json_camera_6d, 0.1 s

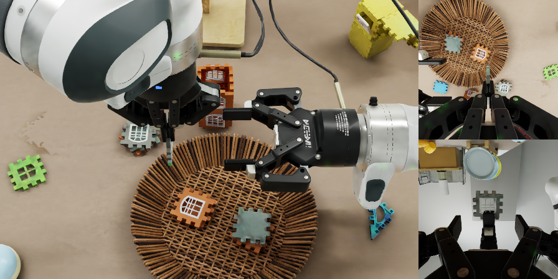R 23 -1 790, -100 1 -1, 1 86 -50, 72. L -51 -12 767, 0 50 86, -100 2 -1, 6. Camera 867, 0 -51 -86
{"right": {"position": [0.023, -0.001, 0.790], "rotation": [0.001, 0.504, 0.864, 0.012, 0.864, -0.504], "gripper": 0.072}, "left": {"position": [-0.051, -0.012, 0.767], "rotation": [0.017, 0.864, -0.503, -1.000, 0.017, -0.006], "gripper": 0.006}}

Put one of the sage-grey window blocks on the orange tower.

{"right": {"position": [0.024, -0.001, 0.789], "rotation": [0.003, 0.507, 0.862, 0.012, 0.862, -0.507], "gripper": 0.072}, "left": {"position": [-0.051, -0.012, 0.767], "rotation": [0.018, 0.864, -0.503, -1.000, 0.017, -0.006], "gripper": 0.000}}
